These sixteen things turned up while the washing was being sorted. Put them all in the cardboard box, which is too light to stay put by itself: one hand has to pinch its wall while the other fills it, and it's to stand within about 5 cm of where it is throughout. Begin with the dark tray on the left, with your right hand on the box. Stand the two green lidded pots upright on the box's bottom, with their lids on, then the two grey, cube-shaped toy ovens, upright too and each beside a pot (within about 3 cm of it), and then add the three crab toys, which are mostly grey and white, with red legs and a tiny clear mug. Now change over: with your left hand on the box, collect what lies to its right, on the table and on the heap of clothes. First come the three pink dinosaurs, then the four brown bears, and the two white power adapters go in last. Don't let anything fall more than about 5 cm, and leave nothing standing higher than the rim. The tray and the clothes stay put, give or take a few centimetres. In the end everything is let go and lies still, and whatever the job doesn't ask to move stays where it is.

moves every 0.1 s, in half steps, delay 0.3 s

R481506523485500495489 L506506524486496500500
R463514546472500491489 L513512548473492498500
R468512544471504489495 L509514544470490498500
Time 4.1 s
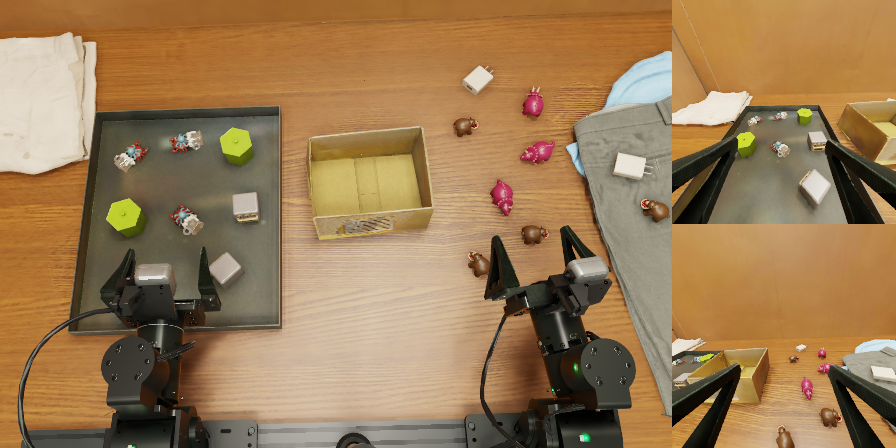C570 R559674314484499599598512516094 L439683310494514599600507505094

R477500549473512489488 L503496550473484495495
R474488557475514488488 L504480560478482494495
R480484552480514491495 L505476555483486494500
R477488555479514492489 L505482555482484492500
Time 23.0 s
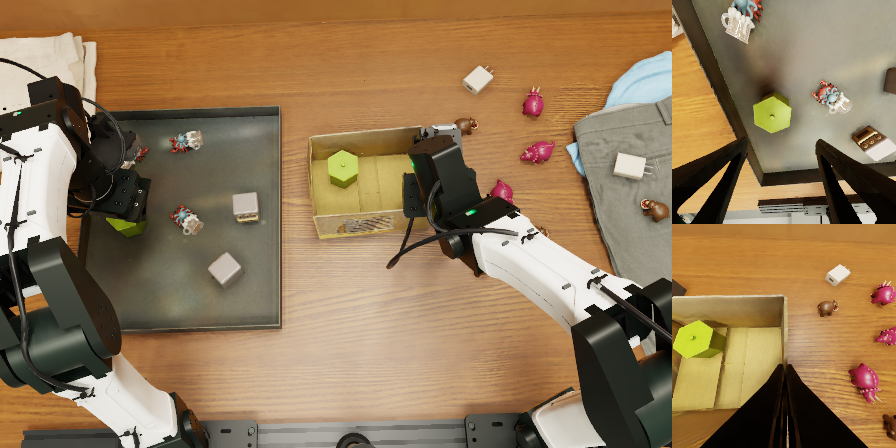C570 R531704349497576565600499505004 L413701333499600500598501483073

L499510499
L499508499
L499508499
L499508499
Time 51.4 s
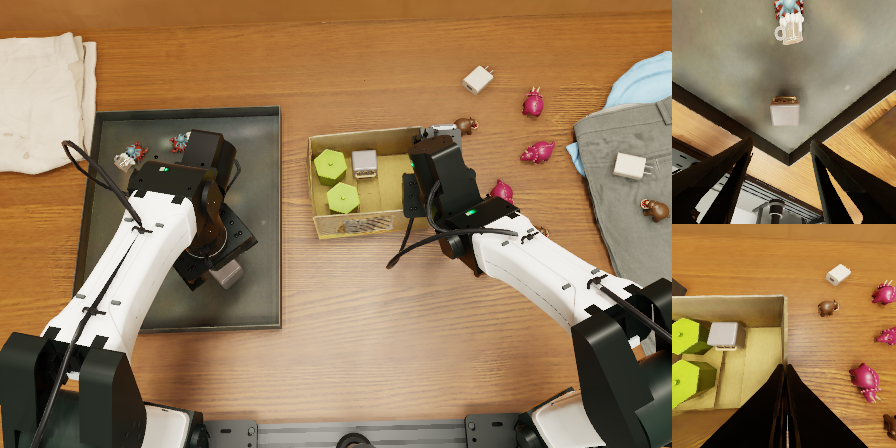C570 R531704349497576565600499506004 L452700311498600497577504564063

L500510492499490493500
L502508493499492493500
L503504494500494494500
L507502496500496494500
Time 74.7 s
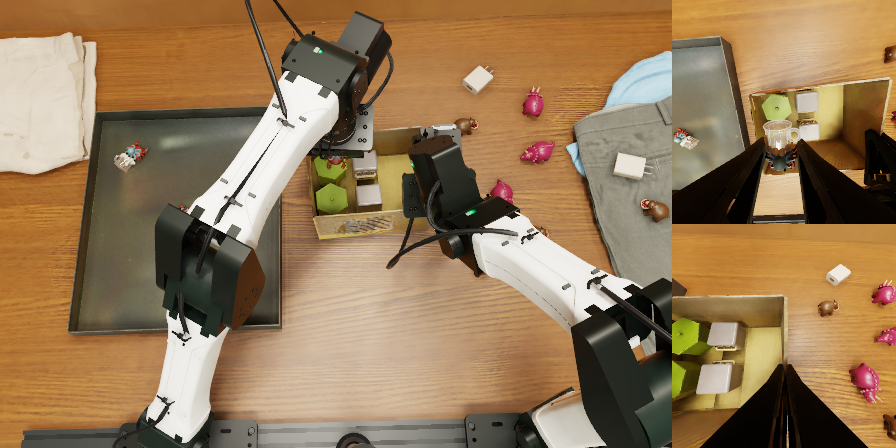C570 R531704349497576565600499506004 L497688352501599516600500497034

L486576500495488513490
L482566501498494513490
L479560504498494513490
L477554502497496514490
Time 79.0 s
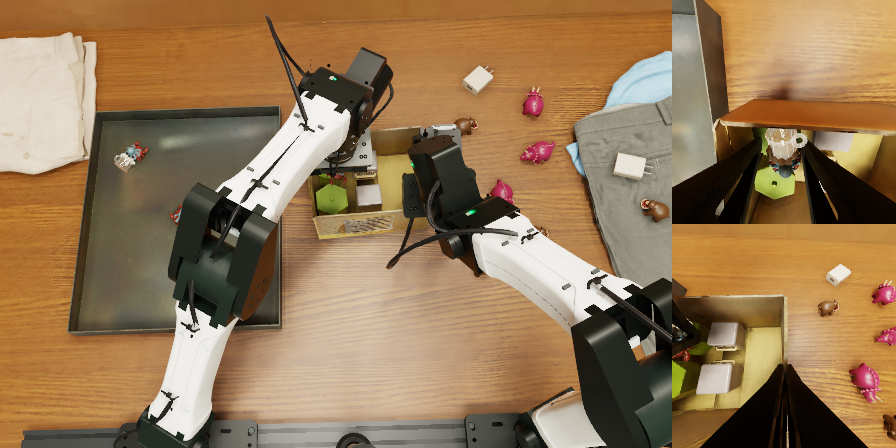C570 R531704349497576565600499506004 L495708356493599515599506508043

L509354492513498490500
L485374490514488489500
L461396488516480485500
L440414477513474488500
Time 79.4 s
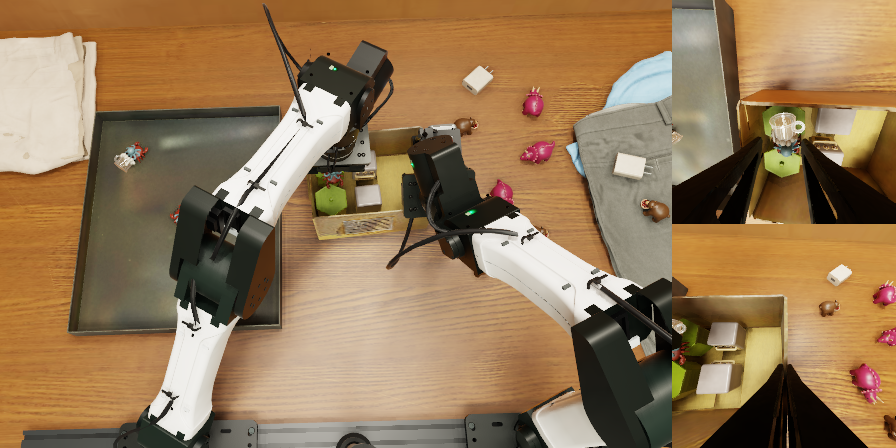C570 R531704348496576565600499506004 L493700352489599509599510508043

L447430481510476488500
L448444483510476488500
L445456477507476487500
L433458470507472487500
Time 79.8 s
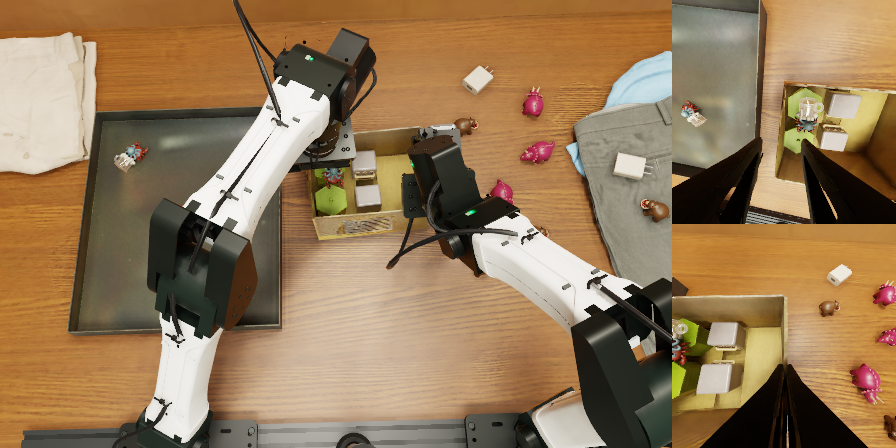C570 R531704348496576565600499506004 L484692349489599509598509517043

L451454480509476486500
L453458479509476486505
L450466476509476486505
L439474470508474485500
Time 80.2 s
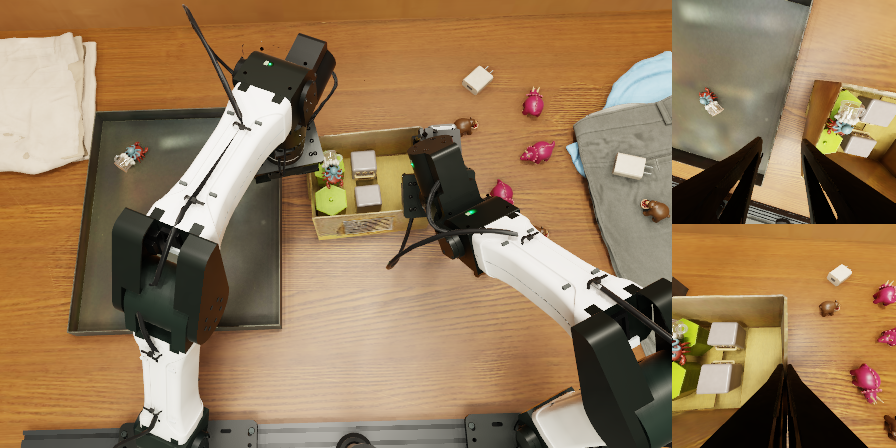C570 R531704348496576565600499506004 L474693345488599507596510527043

L455468479510480485500
L458472479510480485506
L455478479510480485506
L444486473508478485500
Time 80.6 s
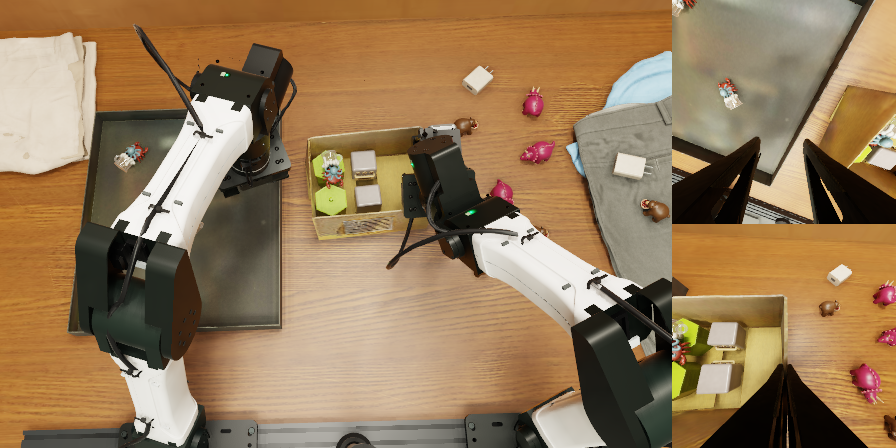C570 R531704348496576565600499506004 L460695340487599504591510540047

L458478482509482486500
L459480483510484488506
L457484483512482486506
L447486479510482488500
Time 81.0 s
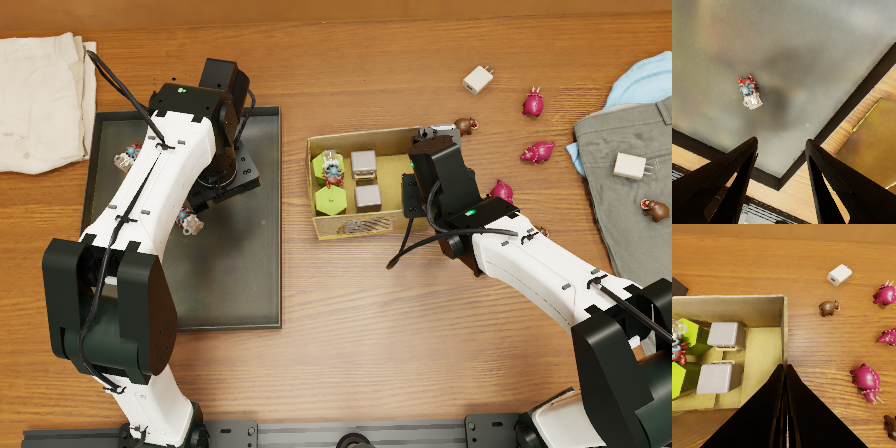C570 R531704348496576565600499506004 L449698335489599501586509550052

L458482485510486488500
L477488497512488489500
L491494503512488489500
L496498504512488489500
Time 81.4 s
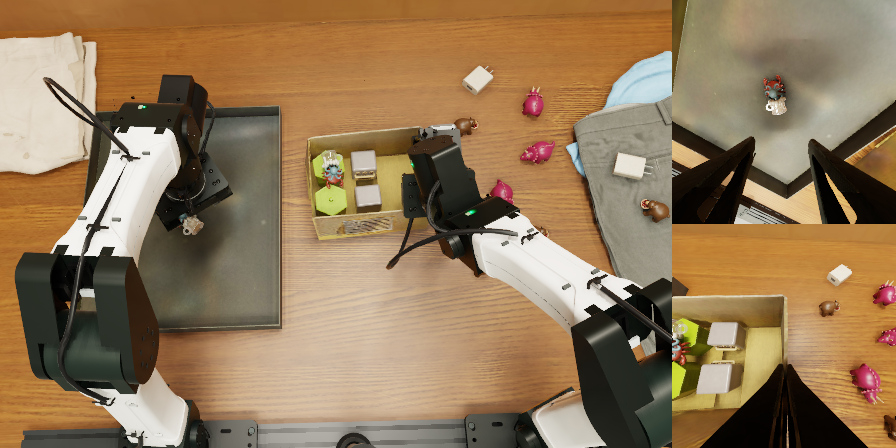C570 R531704348496576565600499506004 L439701331490600499580509559058

L496496504510488490500
L500494506509490489500
L503492506509490489500
L504494507509490489500
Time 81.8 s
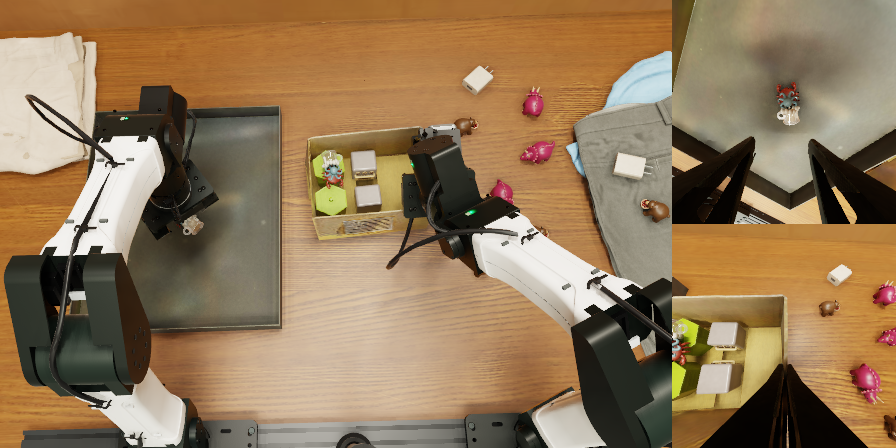C570 R531704348496576565600499506004 L436705330491600499578507563058

L504496507507490490500
L504496507507490490500
L504498507507490490500
L508494506506492492500
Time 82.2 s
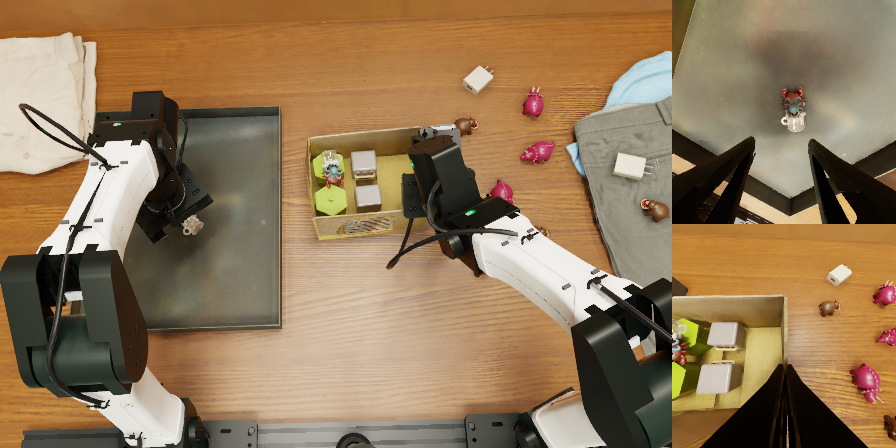C570 R531704348496576565600499506004 L434707330492600500576507565058

L511490506506494492500
L513488507506494492500
L513486507506496492500
L513486507506496492500
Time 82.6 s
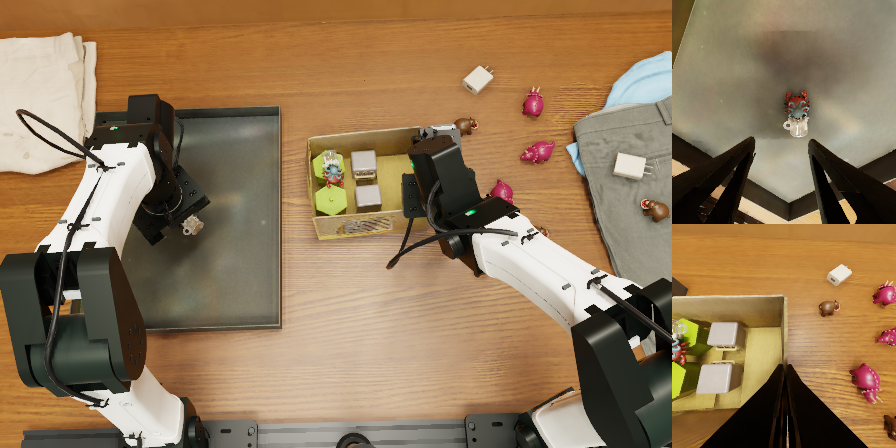C570 R531704348496576565600499506004 L433708330492600499574506567058

L513486507507496490500
L514486509507496490500
L513486507507496490500
L512484510507496493500
L511484509507496493500
L512484510507496493500
L512484510507496490500
L514484509507496490500
L514484509507496490500
L512484510509496492500
L512484510507496493500
L511484509507496493500
L514484509506496492500
L514484509507496490500
L514484509507496490500
L514482509507496490500
L513482507507496493500
L511482509507496493500
L512482510507496493500
L514484509507496490500
L511504514507496490500
L508524517507496490500
L505540517506496492500
L505544514503498492500
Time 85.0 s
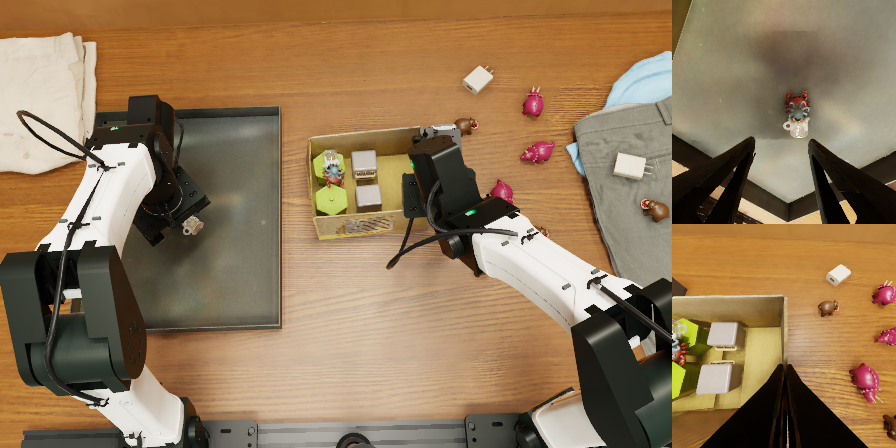C570 R531704349497576565600499506004 L433709331492600500574506567058

L508532514503498492500
L510522513504498493500
L510516510506498492500
L510516513506500492500
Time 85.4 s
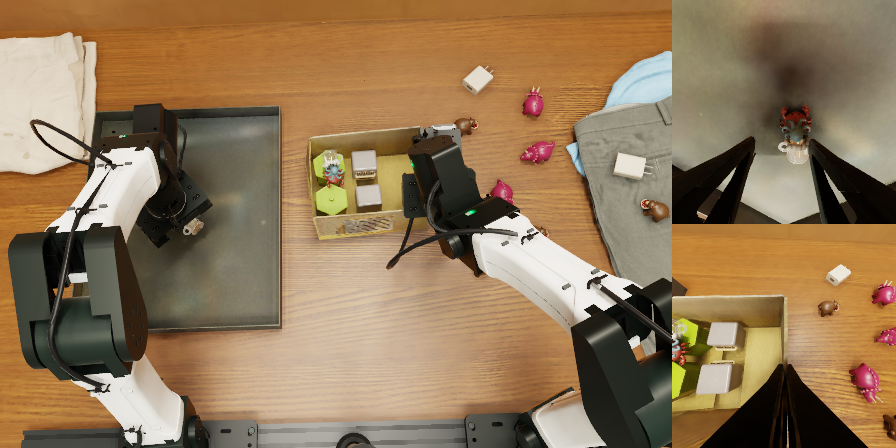C570 R531704349497576565600499506004 L432719332493600500573505568058

L510524507504500493492
L510532505502500493492
L509530497499498496460
L506530492497498497460
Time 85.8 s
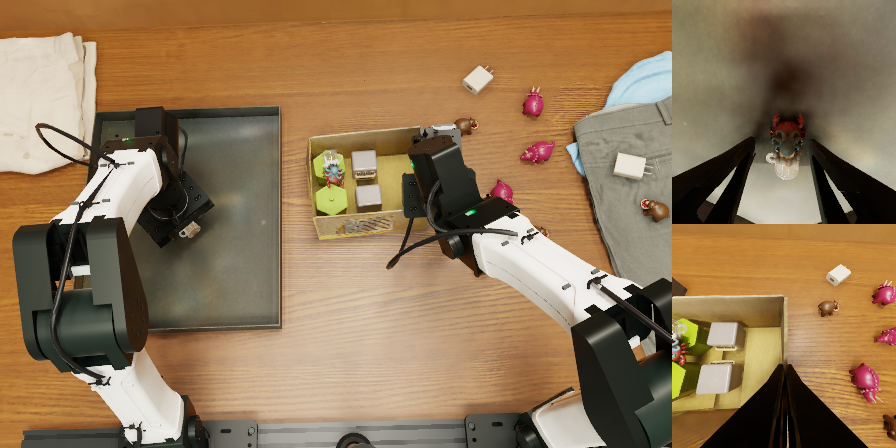C570 R531704349497576565600499506004 L432720334494600503573502568054

L506528486494498497465
L506526486493498496465
L506526486493498496465
L508478482495500494490
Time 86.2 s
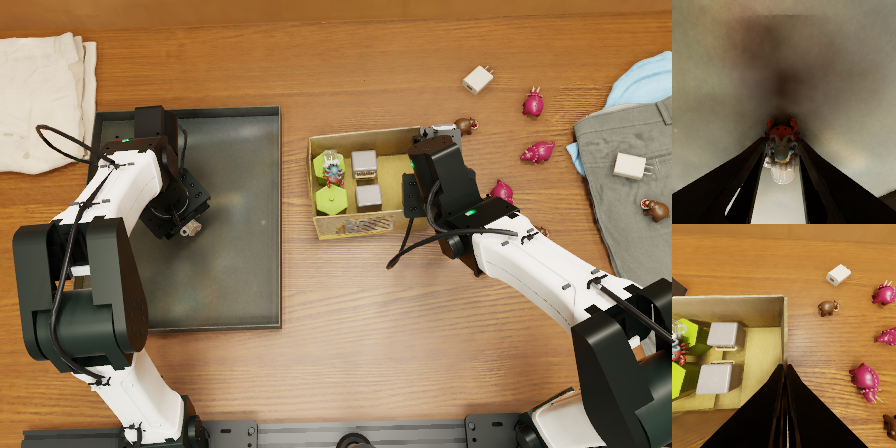C570 R531704349497576565600499506004 L432720336495600505574500568035

L512430478495504494490
L543398487500514492490
L570366528519520488490
L564378553531518490490
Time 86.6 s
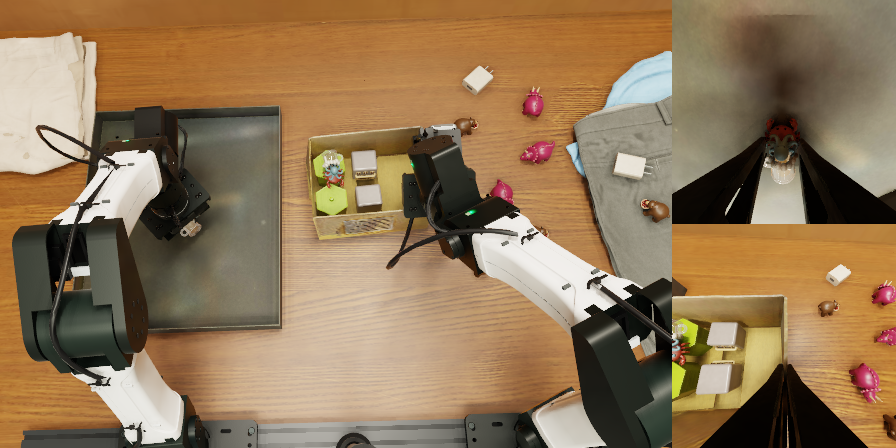C570 R531704349497576565600499506004 L432720333495600501574503568035

L575398550530518485490
L580416535522518485490
L594414535519520482490
L581420536522516482490
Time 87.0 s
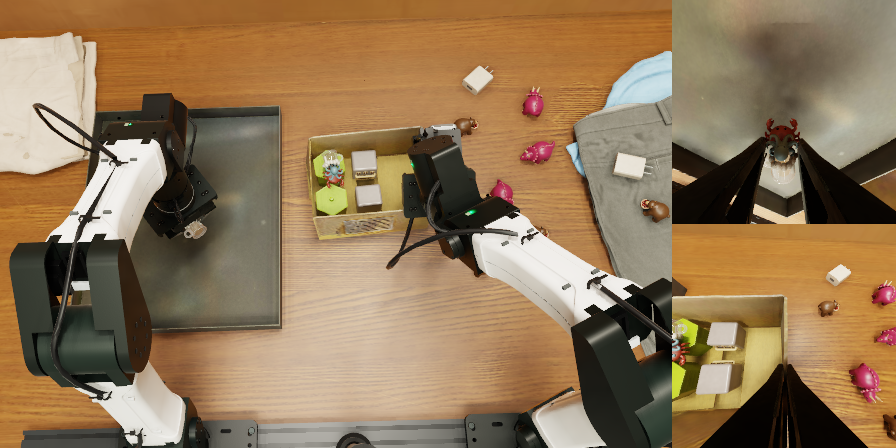C570 R531704349497576565600499506004 L439708332496600499579503561035

L581420533522516482490
L587420528519518482490
L601410531519520479490
L584422528518516481490
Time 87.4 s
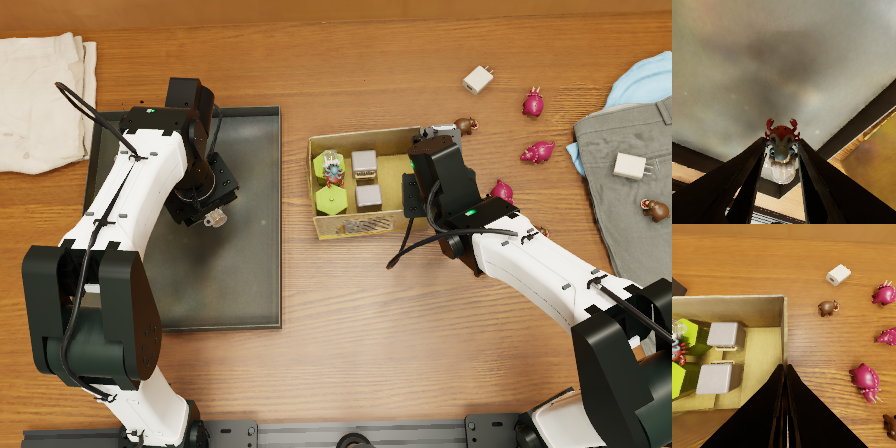C570 R531704349497576565600499506004 L447704334499600501584500554035

L586432527516516479490
L593440523512516481490
L607440523511520479490
L591448518511516479490
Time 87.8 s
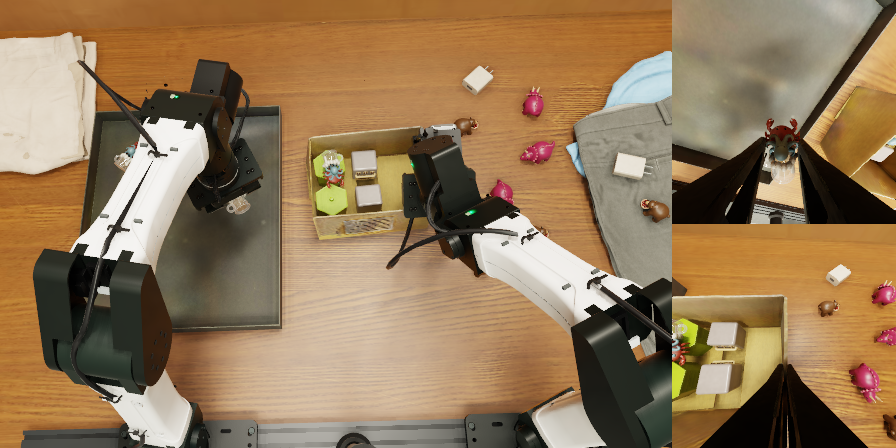C570 R531704349497576565600499506004 L459696337504600506589494545035

L590454517511514479490
L599458517509514480490
L614460519508518479490
L594462513506514480490
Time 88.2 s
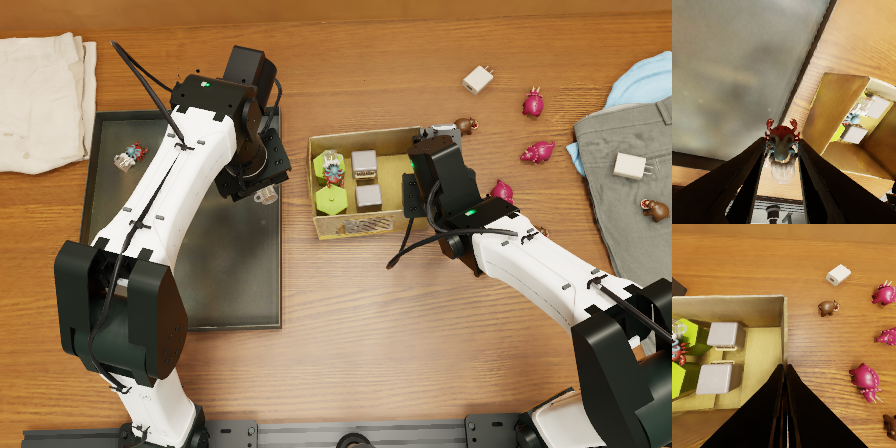C570 R531704349497576565600499506004 L470693340509599507593489536035

L593462511508514479490
L597460513508514479490
L613460515506516478490
L596462508505514479490
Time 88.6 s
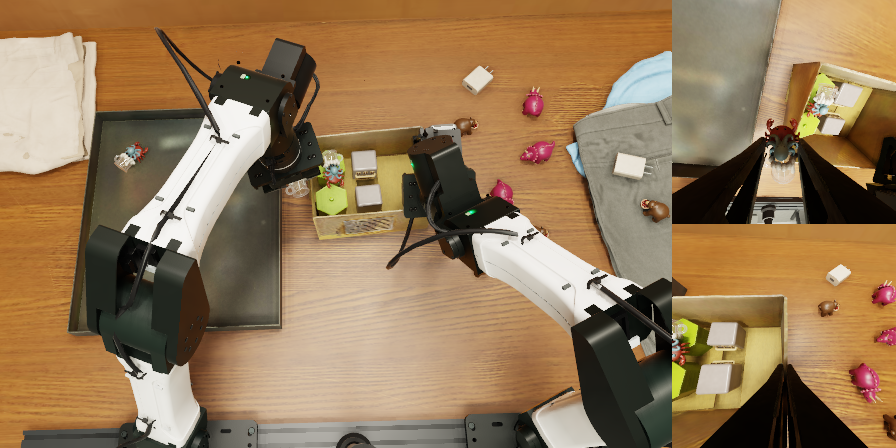C570 R531704349497576565600499506004 L482693343513599507595486527035

L595464507505514479490
L599462509503514477490
L611462510503518477490
L595464504502516479490
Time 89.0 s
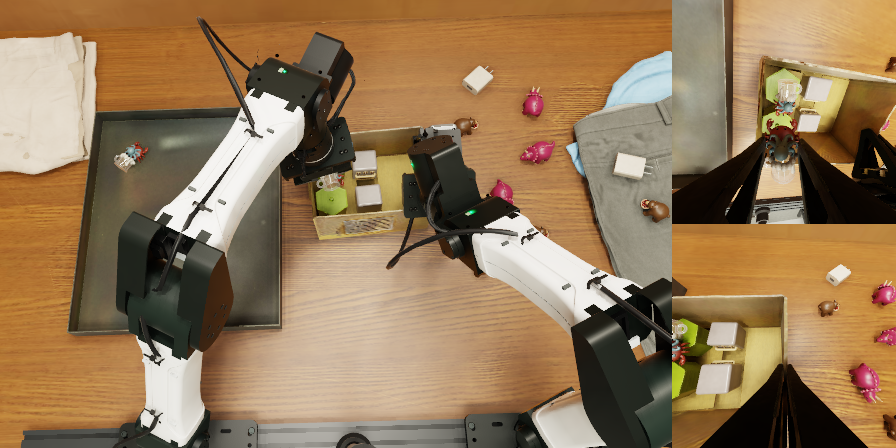C570 R531704349497576565600499506004 L493693345517598506596482520035

L575490501496514479490
L561514500489514477490
L554522499488514478490
L543526490489512483490
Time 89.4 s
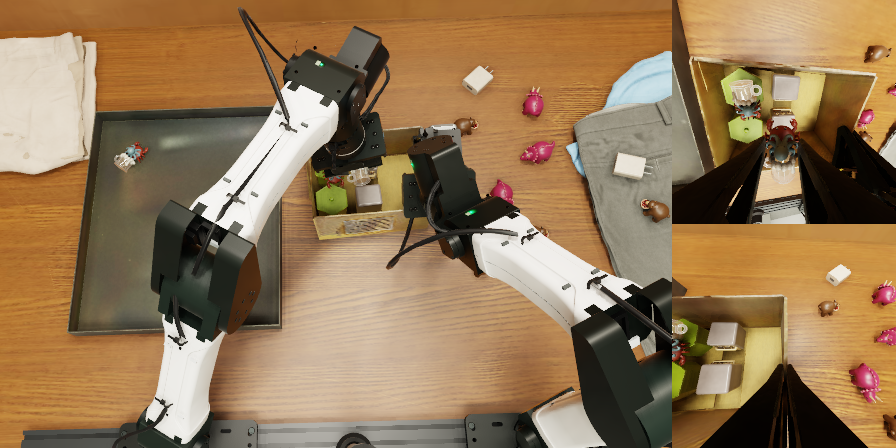C570 R531704349497576565600499506004 L506694348522598504597478513035

L533512488493508484490
L526504487496508487490
L522506482493506490490
L519504479496504493490
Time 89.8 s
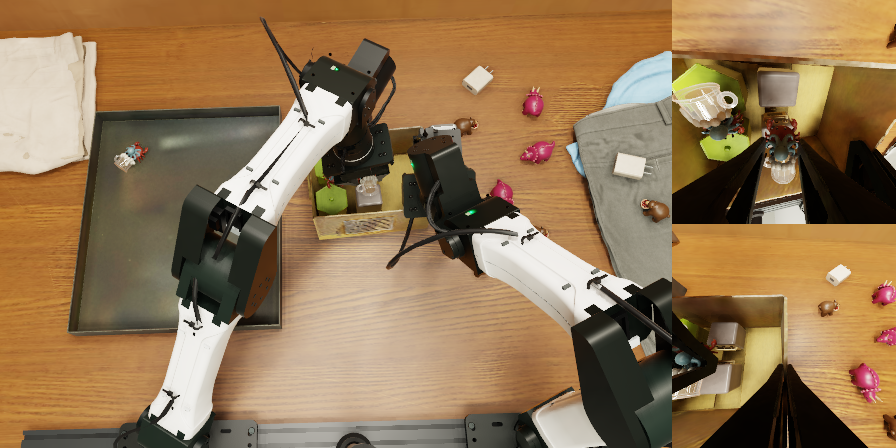C570 R531704349497576565600499506004 L509704348524597496597477510035

L518500478499504496490
L516492476500504497490
L515496472500504500490
L514500468499502501490
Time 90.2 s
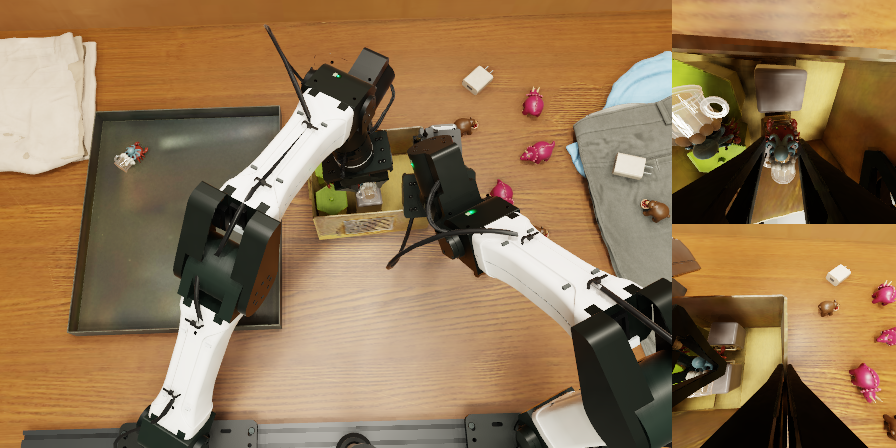C570 R531704348497576565600499506004 L508708346523597493597478510035

L512502464498502504490
L511506462496502504490
L512506464493502504490
L511506465491500503490
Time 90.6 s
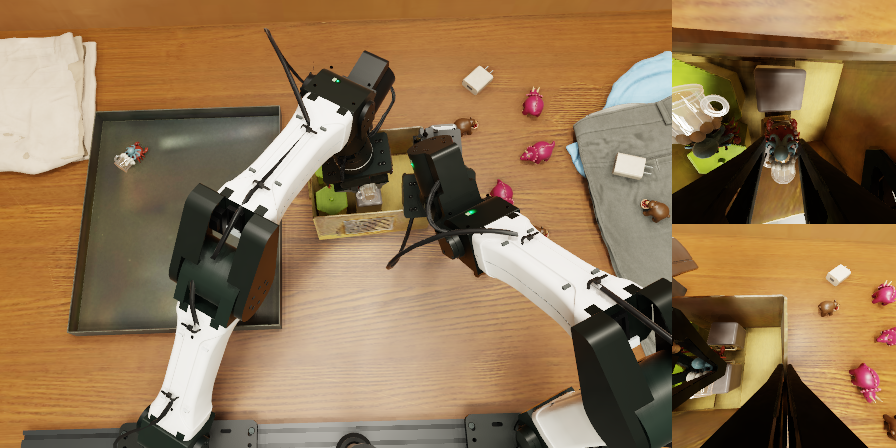C570 R531704348497576565600499506004 L508708346522597497597478508035

L512504466492500500490
L512504466492500500490
L514504468489500500490
L514504468489500500490
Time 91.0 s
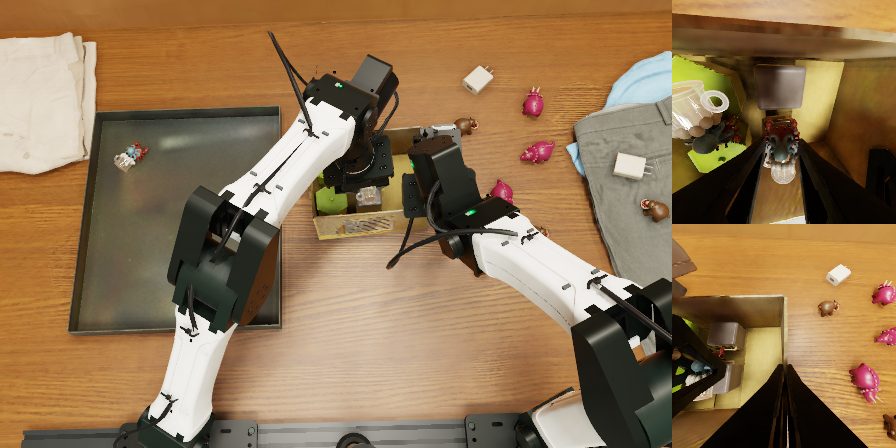C570 R531704348497576565600499506004 L508708346521598499598479508035

L514504468490500498490
L514504468490500498490
L514504468489500500490
L511504473489500500490
L511502479490500498490
L508500485490500498514
L506500489490500498509
L509500492492500497507
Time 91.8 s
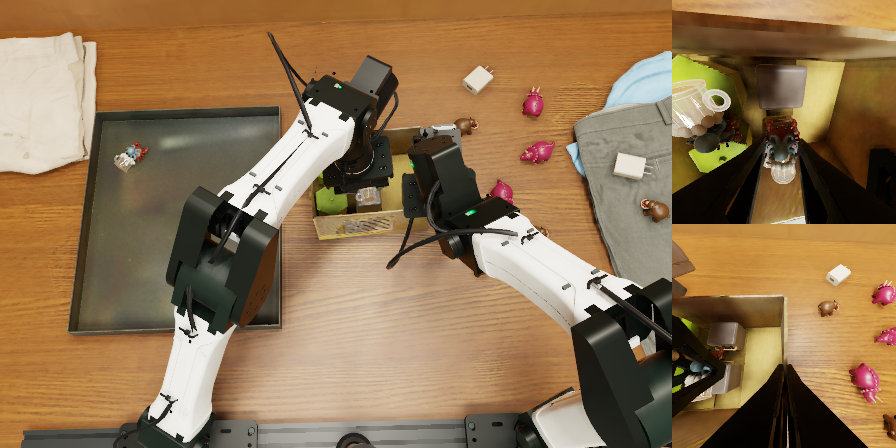C570 R531704348497576565600499506004 L508708346520598499598480508035

L514486503
L511454503500500492500
L508426503500500489500
L502386511505502476500
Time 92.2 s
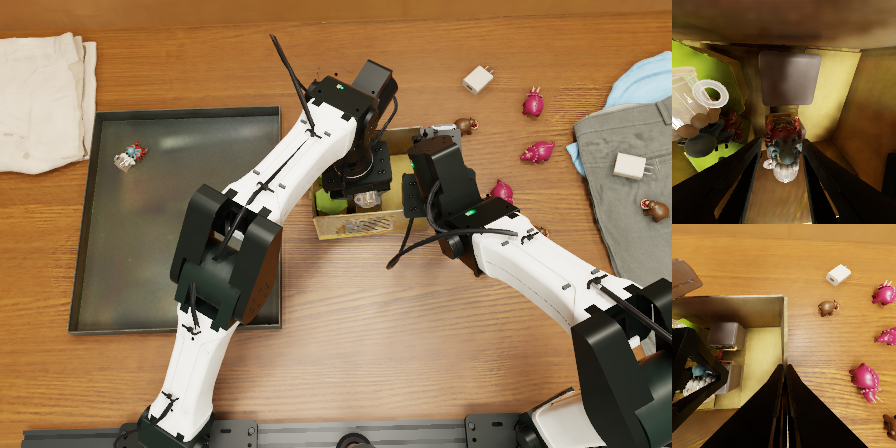C570 R531704348497576565600499506004 L507710344519598494598482509044

L498356524511502462500
L472368529514506465500
L455378526516514471500
L448394521519520477500
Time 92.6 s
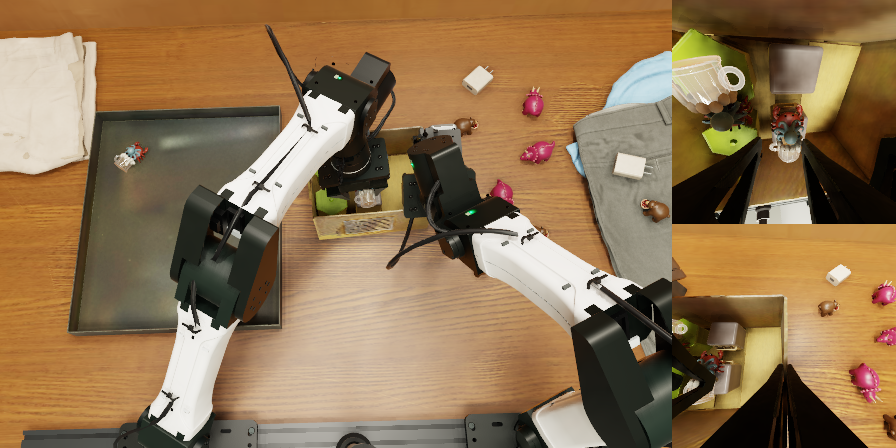C570 R531704348497576565600499506004 L504704343519598490598482510044

L444412520522524482500
L440422518523526487500
L433428516523526492500
L442438514519518496500
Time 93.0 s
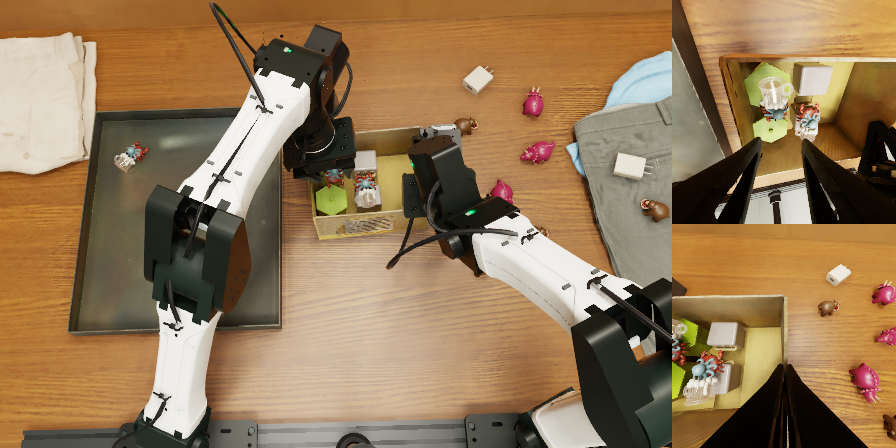C570 R531704349497576565600499506004 L493697347525596489597476505044

L442446511520520498500
L440448510520522498500
L432448509521524499500
L445446508520518498500
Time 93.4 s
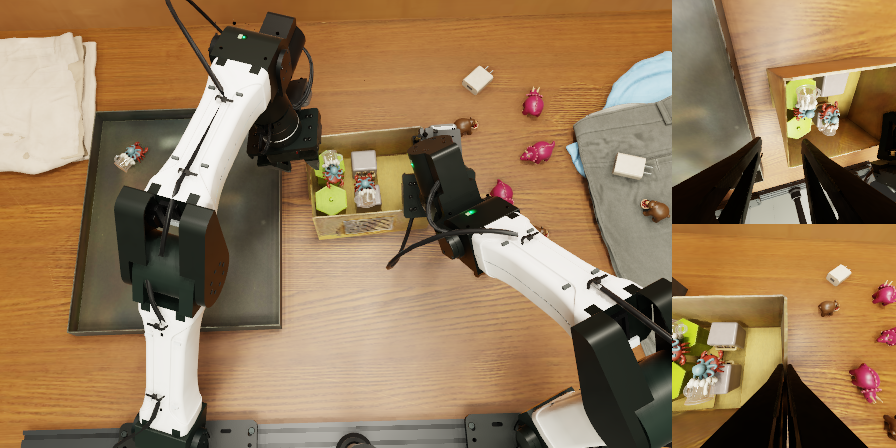C570 R531704348497576565600499506004 L481696350523597491597477496044

L443450507518518499500
L439454508518520499500
L429458509518522499500
L445454505517518498500
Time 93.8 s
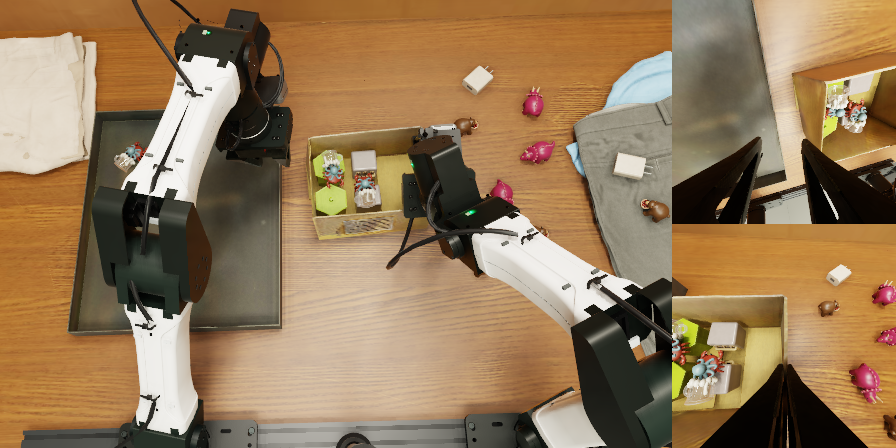C570 R531704348497576565600499506004 L470696352520598492597479487044

L445456508518518499506
L442460508521520499506
L433462511521522499500
L447458511520516498500
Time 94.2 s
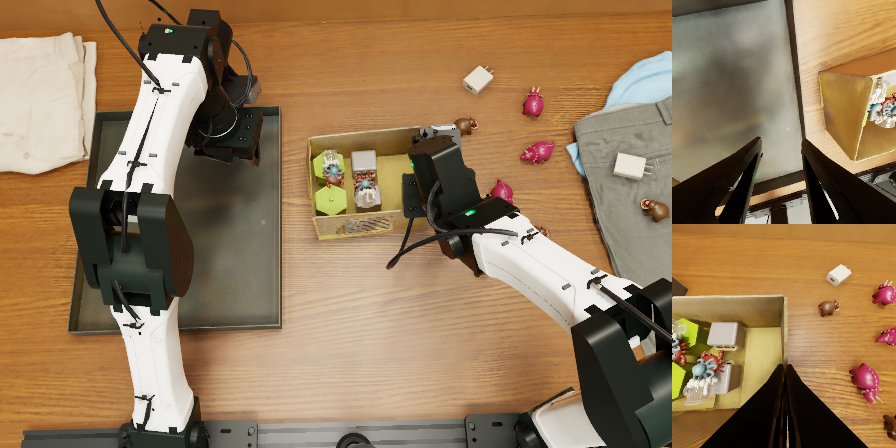C570 R531704348497576565600499506004 L459697353517598493596482480045

L446458515521518499500
L442462517521520499500
L433466516523522501500
L447466514518516499500
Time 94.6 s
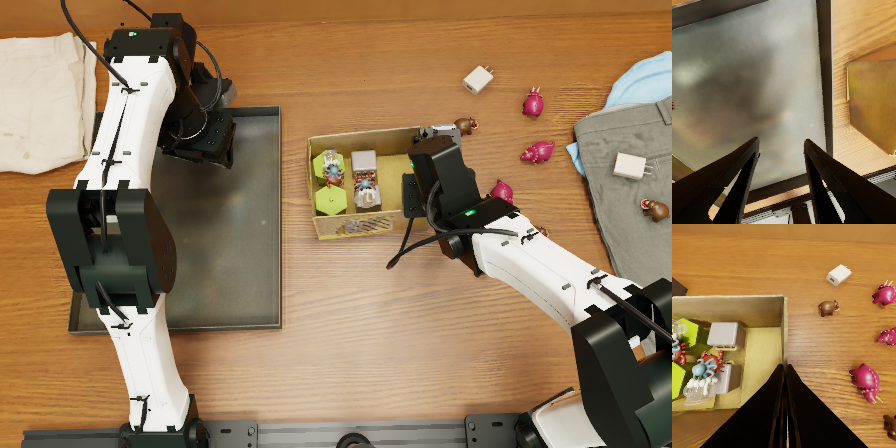C570 R531704348497576565600499506004 L446699354515599494595484472049

L446470513518518499507
L443474518518520499507
L434478521520522501500
L449478518517516500500
